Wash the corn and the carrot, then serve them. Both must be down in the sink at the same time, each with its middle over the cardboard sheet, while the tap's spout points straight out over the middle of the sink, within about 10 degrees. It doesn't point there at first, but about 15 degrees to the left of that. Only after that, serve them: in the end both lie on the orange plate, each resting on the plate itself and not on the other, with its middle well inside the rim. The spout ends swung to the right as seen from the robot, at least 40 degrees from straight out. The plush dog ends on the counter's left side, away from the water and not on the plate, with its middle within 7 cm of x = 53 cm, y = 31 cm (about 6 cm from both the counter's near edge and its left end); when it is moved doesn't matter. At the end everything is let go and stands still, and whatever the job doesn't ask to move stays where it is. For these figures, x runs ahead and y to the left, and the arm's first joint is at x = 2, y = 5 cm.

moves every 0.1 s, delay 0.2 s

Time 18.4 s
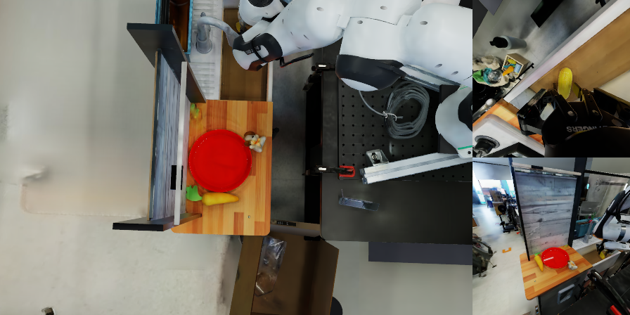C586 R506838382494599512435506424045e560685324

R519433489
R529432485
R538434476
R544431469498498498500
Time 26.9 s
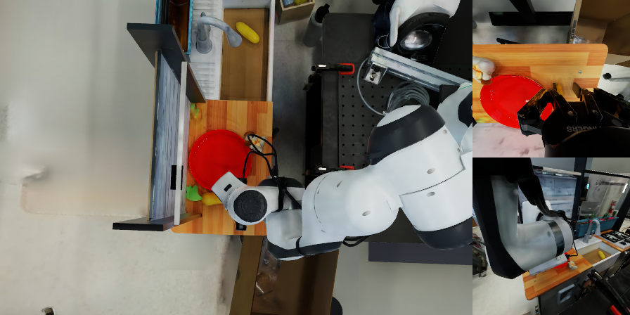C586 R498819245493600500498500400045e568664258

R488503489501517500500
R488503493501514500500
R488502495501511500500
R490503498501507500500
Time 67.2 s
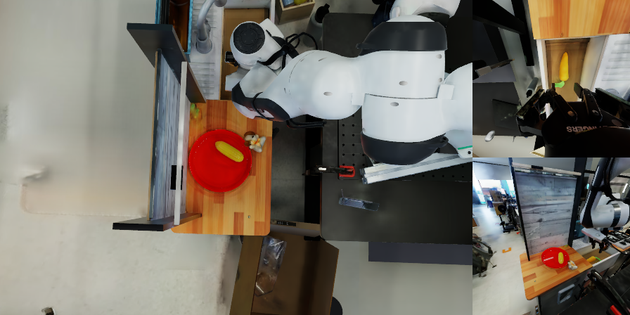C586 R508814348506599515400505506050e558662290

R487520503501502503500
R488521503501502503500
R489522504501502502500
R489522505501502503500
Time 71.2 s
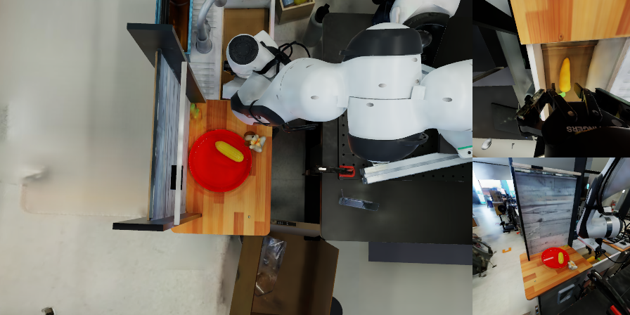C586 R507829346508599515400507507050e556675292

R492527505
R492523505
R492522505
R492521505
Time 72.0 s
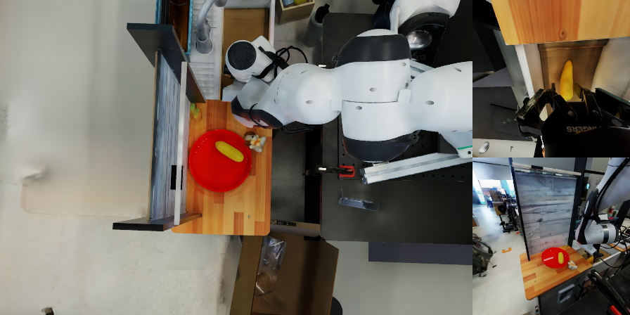C586 R507837346508598515401508507050e555683293

R494514504
R494512504
R494511504
R494511504
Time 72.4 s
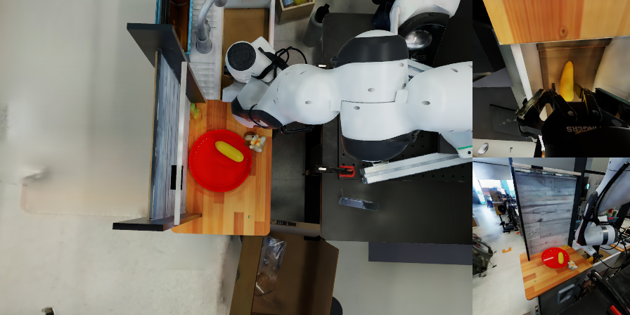C586 R507839346509598515401508507050e555685293

R496510504
R497508503501499501460
R498505502501499500460
R498501500501499500460
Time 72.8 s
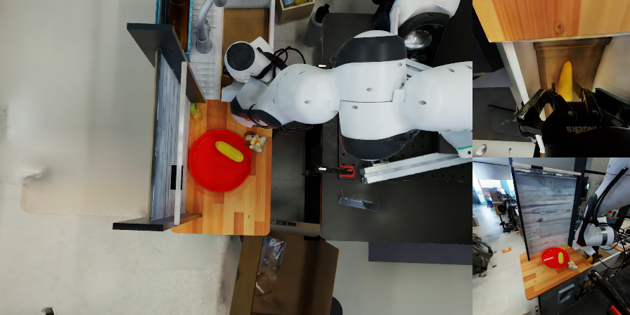C586 R506841347508599515400507507049e555686294

R499499500501500500463
R500499500500500500470
R501499500500500500470
R501499500500500500470
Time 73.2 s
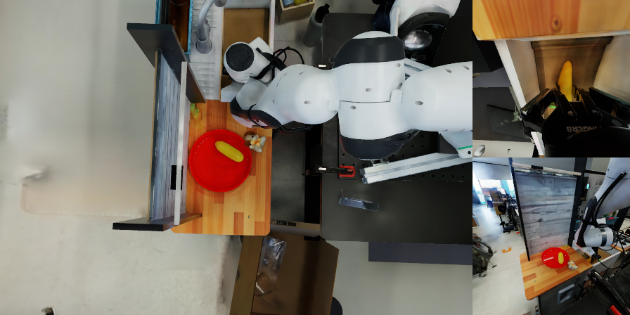C586 R505842347508598516400507506031e555688294

R501499500
R501499500
R501499500
R501499500
R501499500
R501499500
R501499500
R501499500
R501499500
R501499500
R501499500
R501499500
R501499500
R501499500
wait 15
R499486499
R500473499
R500451499
R501433500
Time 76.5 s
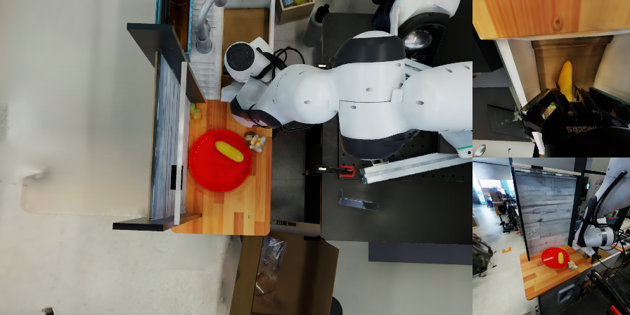C586 R505841347508598516400507507031e555686294

R502421498
R505416494
R504424479499496498490
R503433466498491498490
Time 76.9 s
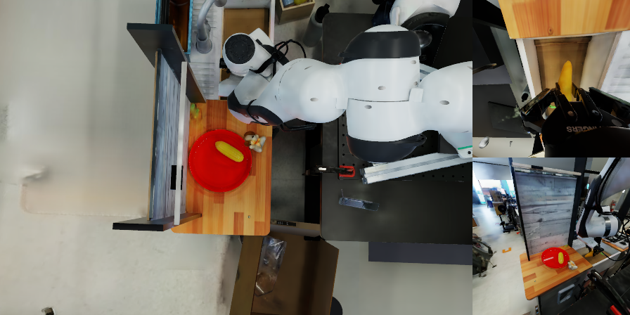C586 R503824348505598517400504506031e556673291

R500456455499487498490
R499474451499484497490
R496487453500483498490
R497495470500488498490
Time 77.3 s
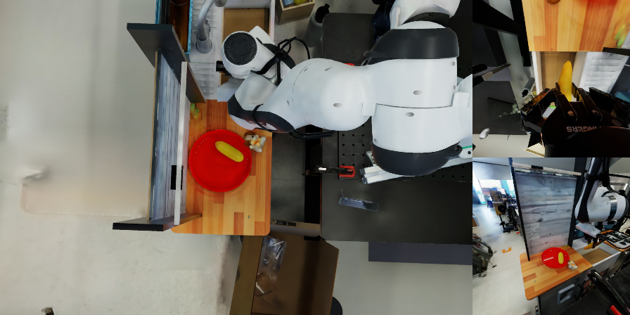C586 R501806338503599516400503498031e561657285

R493498472501488499490
R489498472501487500490
R484498466501485501490
R486497472501488502490
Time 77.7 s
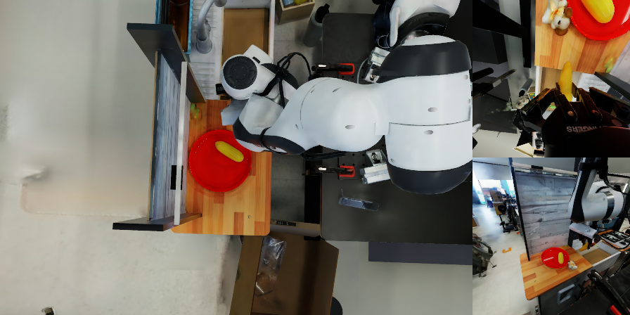C586 R501804325503599515401505485031e564653279

R485497469501487502490
R484497467501486502490
R483497463501485502490
R485497471501488501490
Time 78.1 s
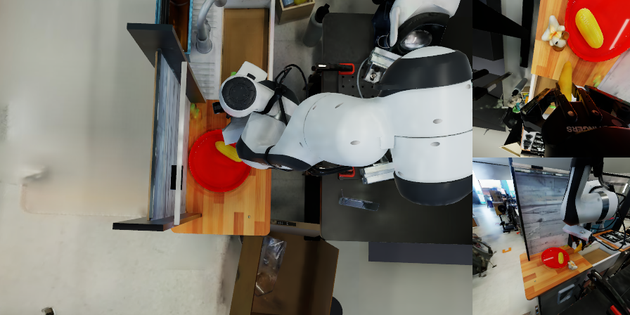C586 R498804314500599515404504472031e565653275

R484498470501488501490
R482498468500486502490
R479499462500485502490
R480499471500488502490
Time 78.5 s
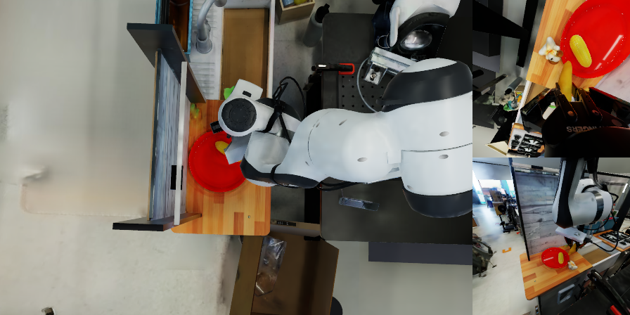C586 R496804303498599515408504461031e567652271

R479499469501488502490
R478499466501486502490
R476500461501485502490
R479501470501488502490
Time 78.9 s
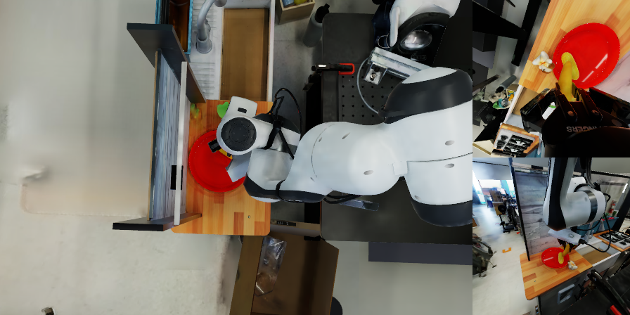C586 R493803292495599514414503449031e568652268

R478505469501487502490
R477509468501485502490
R476511468501484502490
R476520476501488502490
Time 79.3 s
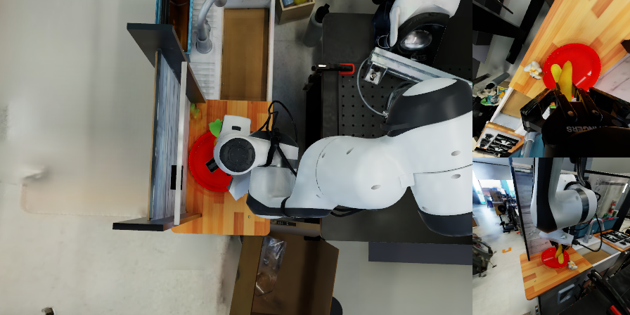C586 R490803280492599512421501438031e569652265

R477527485502492502490
R479531493502495502490
R480531497502496502490
R481526499502497502490
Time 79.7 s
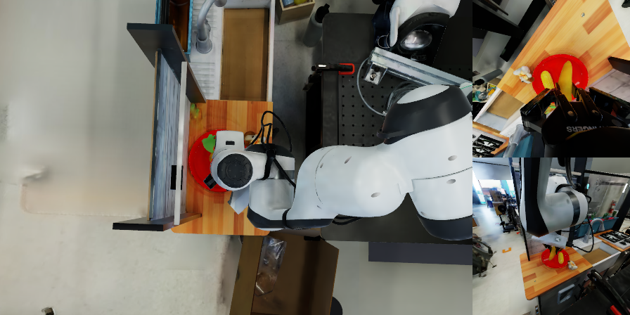C586 R488805272491599510428500430031e569655263

R482522501501498502490
R483519502
R484518503
R484518504
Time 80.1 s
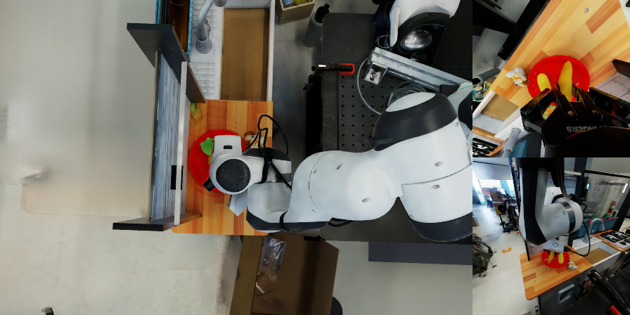C586 R487810271490599511430501429031e567660262

R485519504
R485519503
R486516503
R486513502
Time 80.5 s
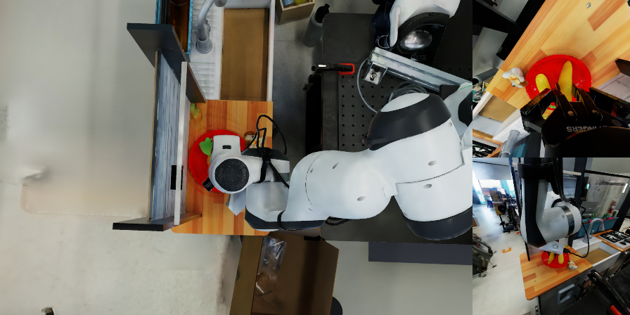C586 R486813271490599511430501429031e567662262

R487511502
R487509502
R488509502501499502517
R488509502501499502517
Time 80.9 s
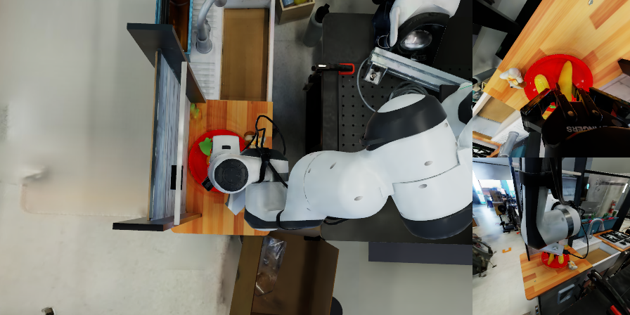C586 R486815271490599511430501429031e566664263

R490509502501500501517
R492507502501500501509
R495504501
R498501499
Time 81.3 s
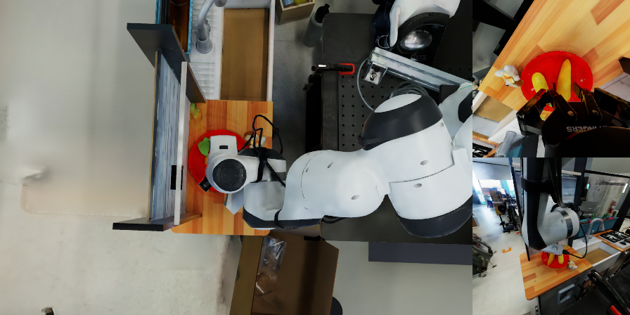C586 R483816272489599511431501428047e565666263

hold
R501497499
R502497500
R502498500
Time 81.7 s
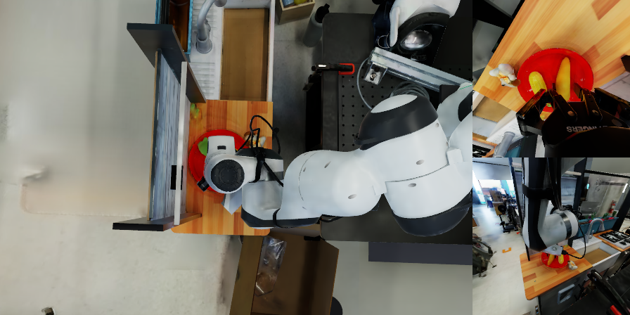C586 R482817272488599512431500428048e565668263

R503498500
R502498500
R502498500
R503498500
R502498501
R502498501
R502498502
R502498502
R502498502
R502498501
R502498500
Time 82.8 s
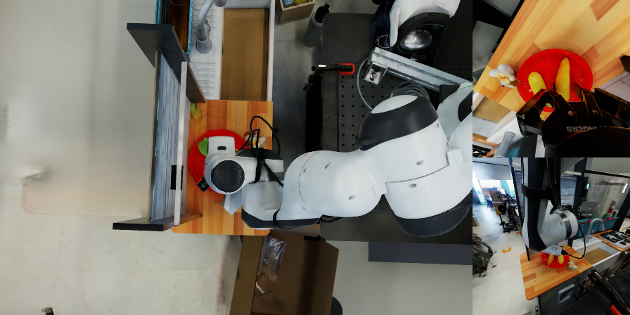C586 R482817271488599512430500428048e565668263

R501498500
hold
hold
hold
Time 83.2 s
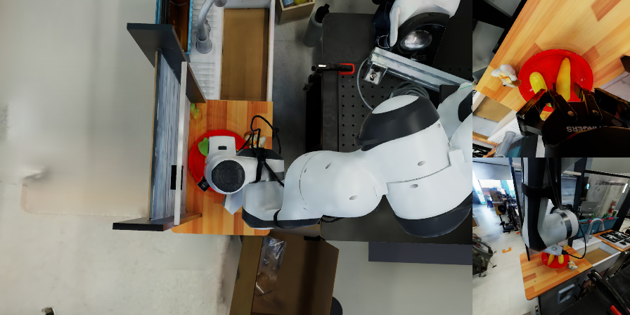C586 R483817272488599512430501428048e565667263

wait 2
R502489499
R504478498
R512468501499497499500
R519462504498493497500
R524468509497486495507
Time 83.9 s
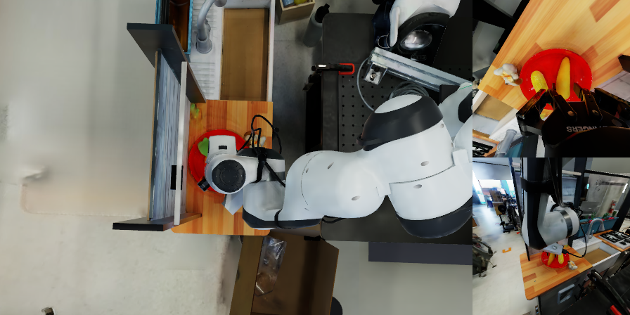C586 R483814272488599512430500428048e566665263

R527475511496480493507
R528485514495477491510
R528492516495476491500
R528496517494475491508
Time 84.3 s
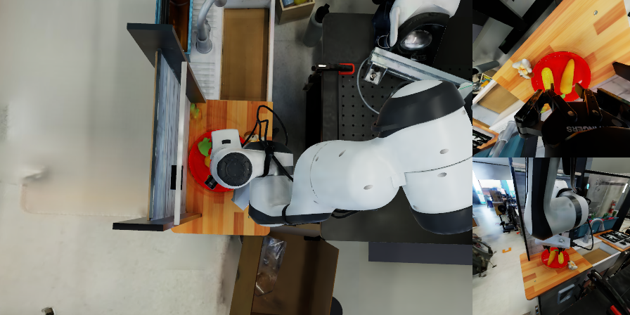C586 R489806274491599510440503420055e567655266

R529497517494475491505
R528498516494475491509
R528497516494475491505
R526497515494476491509
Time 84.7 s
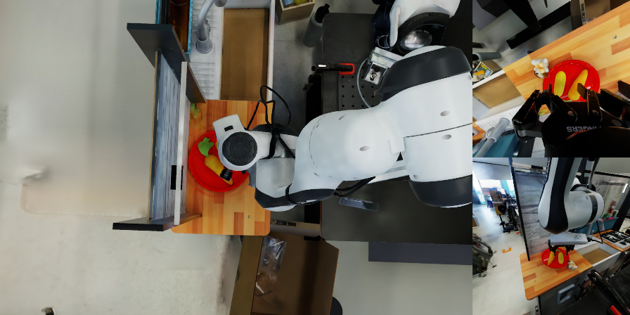C586 R497805280498600505461504408064e566649276

R523496513495478492505
R518496511495482493500
R515496508496485494500
R512496506496487495500
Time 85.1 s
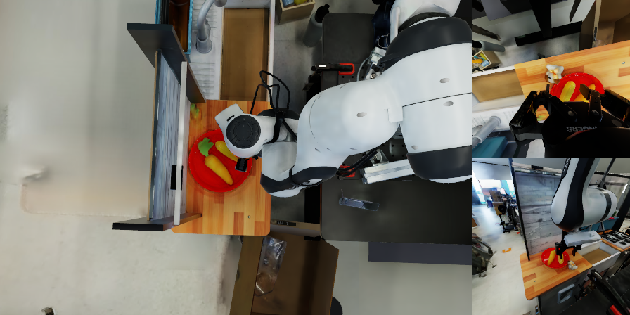C586 R505806285505600502483503402074e565646284

R509497505496489496500
R507497505497490496500
R505497504497492497500
R504497505497493497505
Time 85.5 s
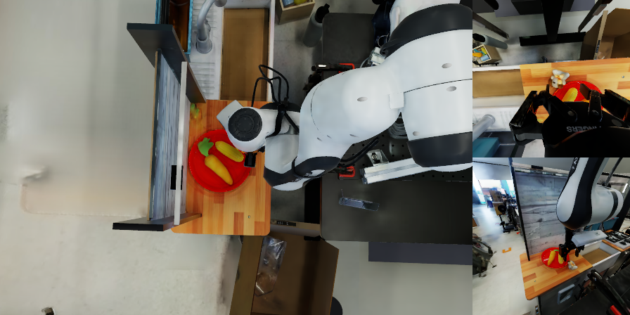C586 R509806288509600501495502400074e566645287

R505497505497493497505
R504497505497493497500
R502496503497495498500
R499496501497497498500
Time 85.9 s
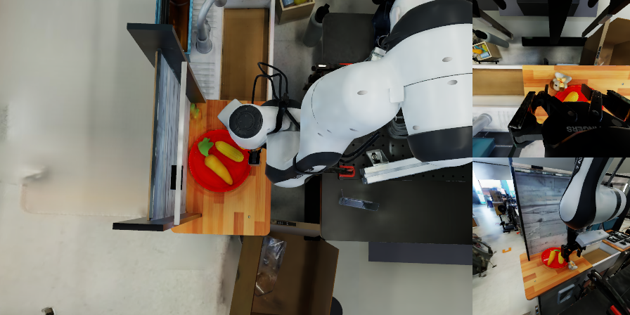C586 R512806289511599501501501400079e566644289

R498496500498498499500
R497497500
R497497500
R497498501
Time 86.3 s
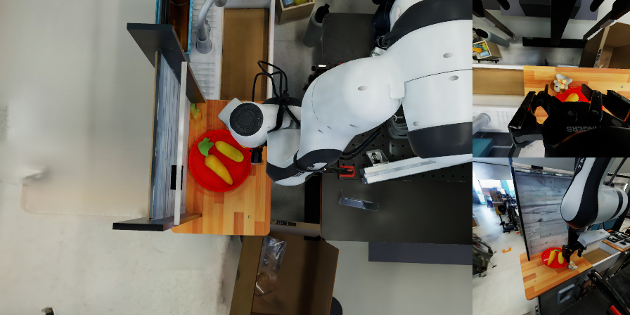C586 R512806290512599501504500400079e566644290

R497498501
R497499501
R497501500
R497502499
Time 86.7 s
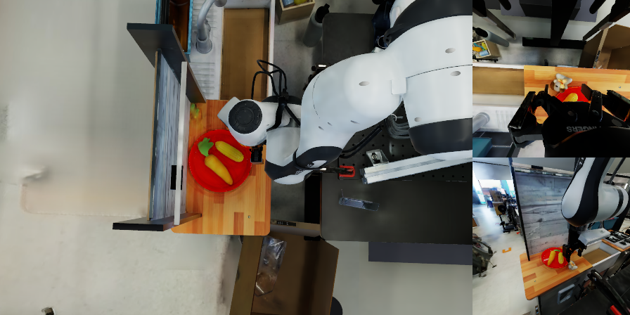C586 R512805290512599499505499400079e566643291

R498502499
R498502499
R499502500
R499503500
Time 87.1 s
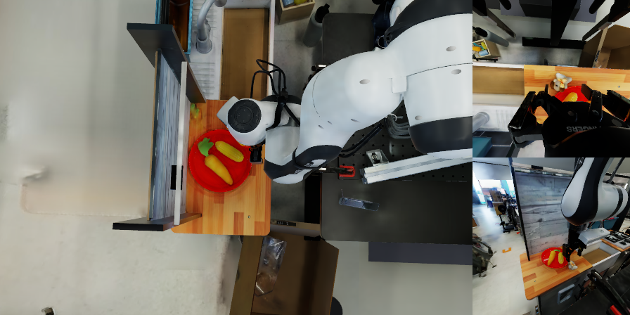C586 R512804290512599499505498400079e566643291

R499503500
R500503500
R500503500
R500503500
R499502500
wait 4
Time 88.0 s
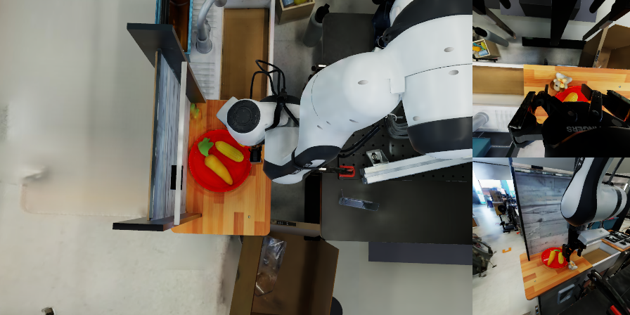C586 R512805290512599499505498400079e566644291

hold
R501509500
R502518500
R502517500
R501521500
R498521500
R497520499
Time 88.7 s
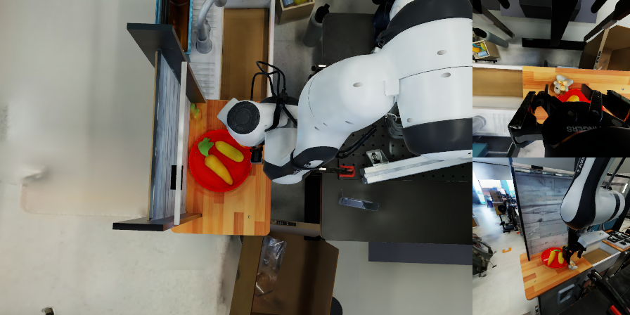C586 R513808290514599499505499400079e564646291

R497518499
R497514499
R497512498
R496511498
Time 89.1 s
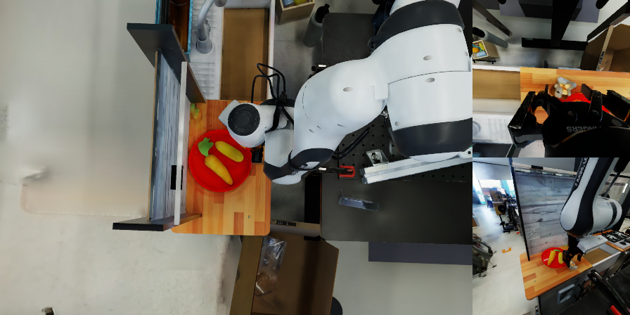C586 R514813290514599500505499400079e563650291

R497511498
R497511499
R497510499
R497507499
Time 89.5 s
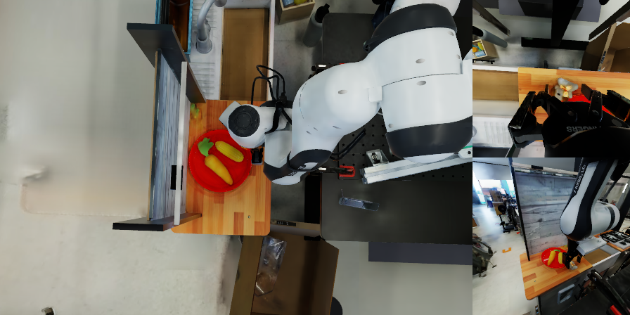C586 R514816290514599500506499400079e561653291

R497504498
R497502498
R497501498
R497501499
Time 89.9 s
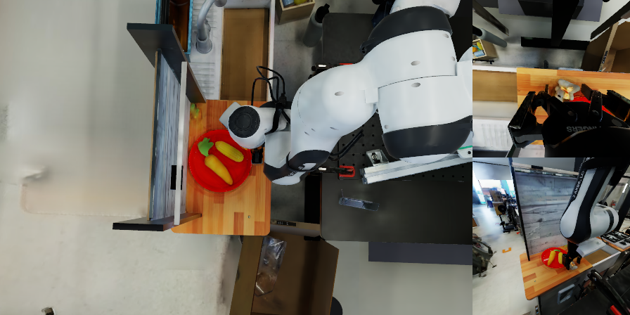C586 R514818290514599500506499400079e561654291

R498501499
R500501500499501501460
R500501500499501500460
R501500500499501500460
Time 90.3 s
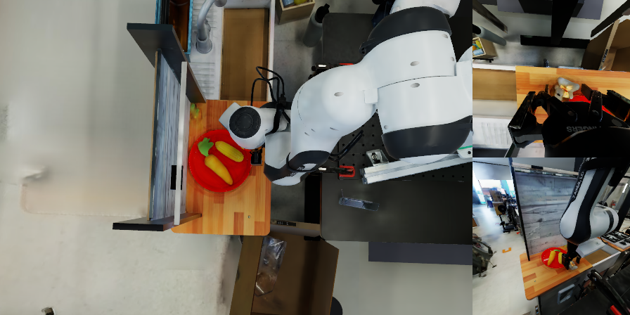C586 R513818290513599500506499400078e561655291

R501500500500501500460
R500499500500500500460
R501499499500500500460
R501499499500500500460
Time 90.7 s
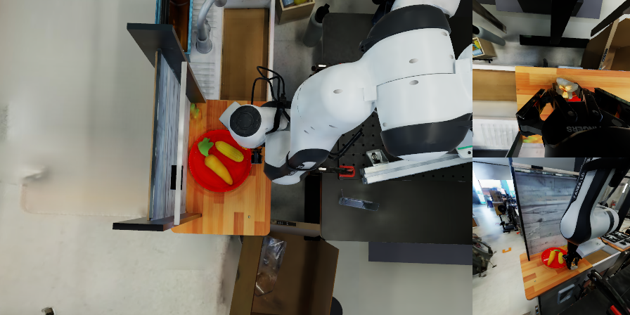C586 R513819290512599499505499400046e561655291

R501499500500500500460
R501499500500500500460
hold
hold
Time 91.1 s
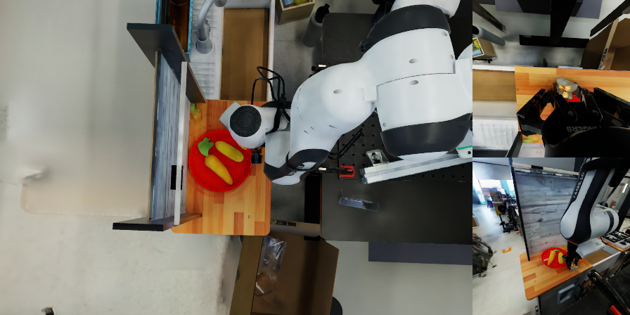C586 R513819290512599499505498400045e561654291

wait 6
R505489504
R510478508
R505461498
R499445487
R496452472
R498464459
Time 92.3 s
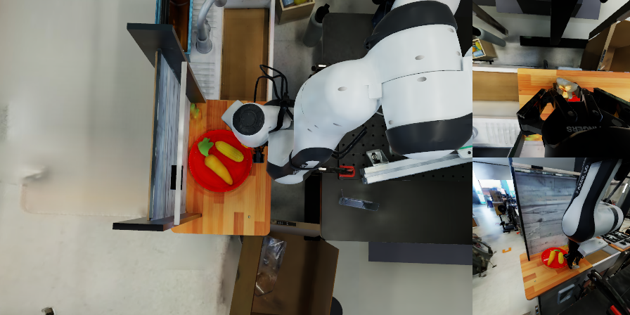C586 R514815290511599499504498400045e562651291

R501479452
R503490463501501497490
R502496464501501497490
R499498464501501497490
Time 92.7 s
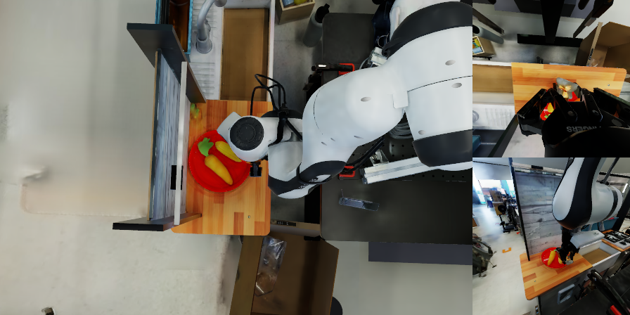C586 R511804278510600498506498400045e566644287

R495498460501501497490
R493498466501501497490
R492500464
R491502461
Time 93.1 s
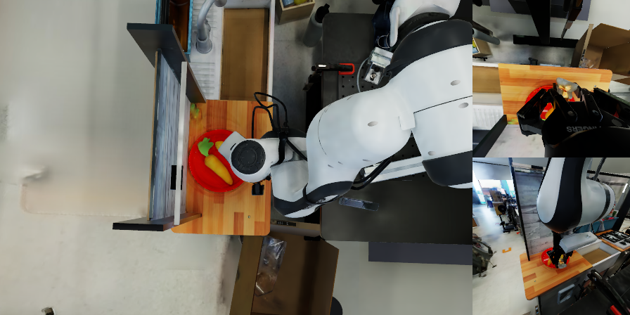C586 R512803267510599499506498400045e568643281

R490503457
R491505465
R491508463
R491512461
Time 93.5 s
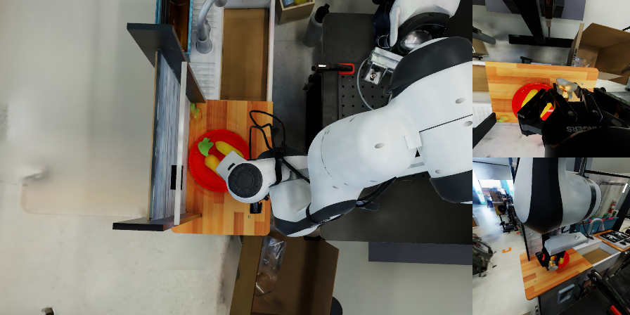C586 R511802255511599498506498400045e569644276

R491514459
R492512469
R494519478
R495524486
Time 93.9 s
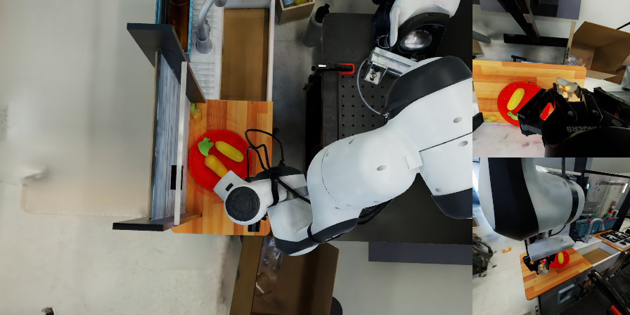C586 R510804244511599498506498400045e569647271

R496527491501502498490
R496526492
R496522492
R495518493
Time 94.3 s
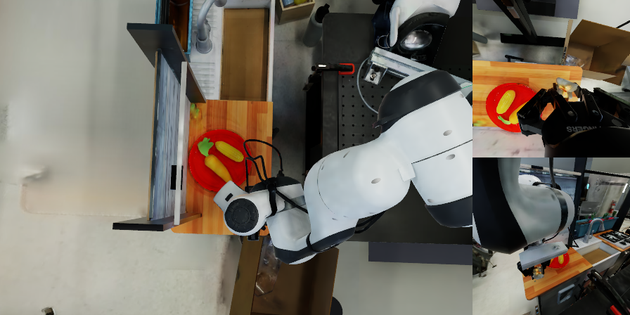C586 R510809240512599499506498400044e568652268

R494516494
R494515495
R494515496
R495516496
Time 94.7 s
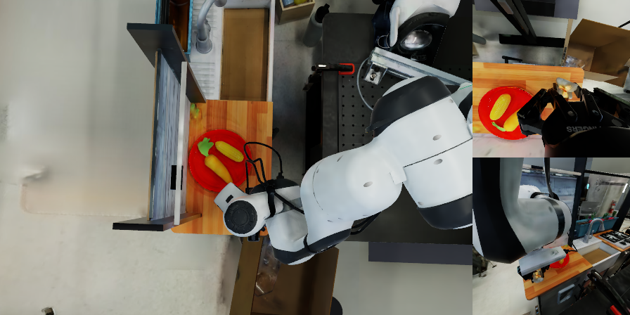C586 R511813239513599499505498400044e567656267

R495515496
R495513496
R494510496
R494507496
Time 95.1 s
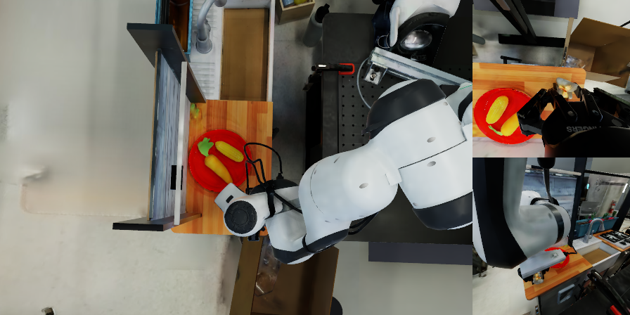C586 R511816239513599499505498400044e566658267

R494505496
R494505496501501500522
R494505496501501500522
R496505497501500500522
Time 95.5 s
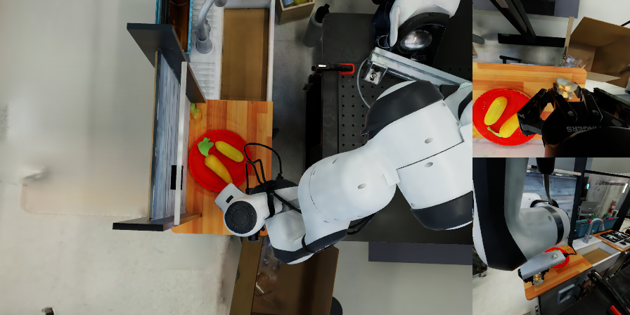C586 R511816238513599499505498400044e566659266

R498504499501500500515
R499502501501500499506
R499501503
R500499503
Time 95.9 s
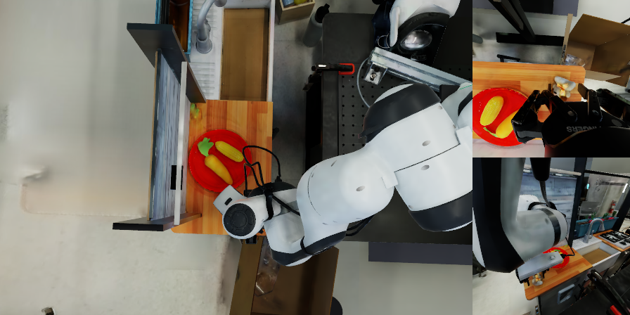C586 R509818237512599498505498400066e566660266

R501498503
R501498502
R502498501
R501498501
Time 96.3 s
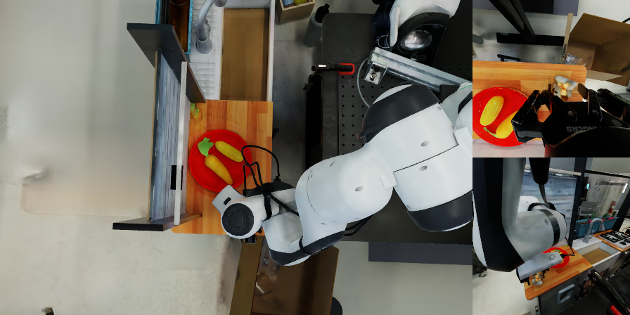C586 R509818237512599499504498400066e565661266

R501498501
R501498501
hold
hold
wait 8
